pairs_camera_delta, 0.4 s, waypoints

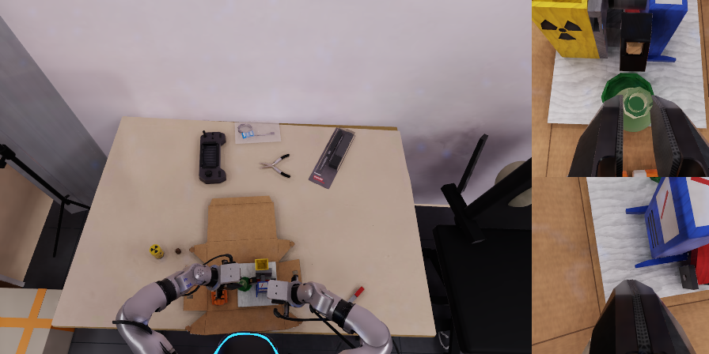R 31 368 1008, -58 35 73, 9 -87 49, 0. L -80 321 1010, 68 33 66, 7 86 -50, 17. Camera 1098, 2 -48 -87

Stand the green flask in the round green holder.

R: position x=+0 y=+0 z=+0 rotation rx=+0.1 ry=+0.0 rz=+0.1 | L: position x=+4 y=-4 z=-3 rotation rx=+0.7 ry=+0.8 rz=+0.3 grip=-13
